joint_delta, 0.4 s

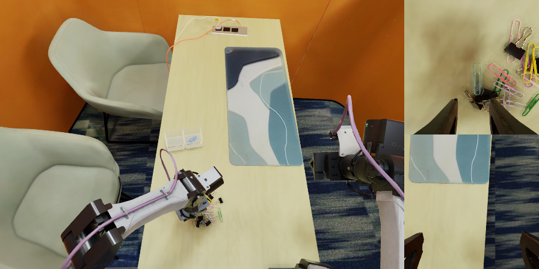R joints -12 75 90 -78 -5 -12, 278 -351 295, 46 0 -89, 2 -100 1, 90. L joints -53 110 79 -59 0 -81, 207 31 64, -1 1 -100, 47 -88 -2, 28. Camera 24 2 899, 50 -1 -87, -1 -100 1

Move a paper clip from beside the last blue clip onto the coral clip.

L498516488532498490501
